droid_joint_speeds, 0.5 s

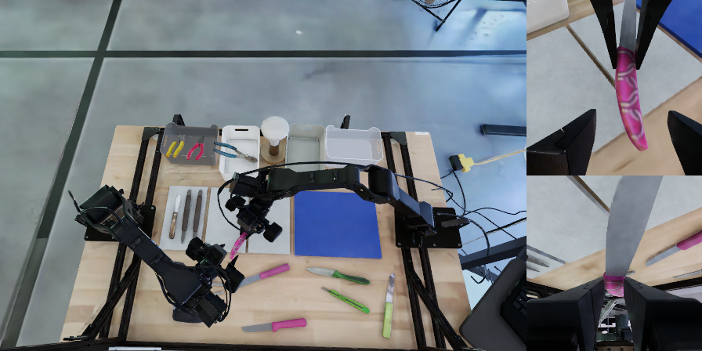R joints -3 134 111 -43 -32 -50, -48 86 88, -51 38 -77, -60 -80 0, 19. L joints -40 108 71 -57 -51 -97, -107 129 109, 62 -46 -63, -60 -80 0, 48. Camera -290 25 1024, 43 1 -90, 2 -100 0

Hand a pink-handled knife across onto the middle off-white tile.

[0.00, 0.00, 0.00, 0.00, 0.00, 0.00, 1.00, 0.12, -0.01, -0.10, 0.24, 0.03, 0.21, 0.38]
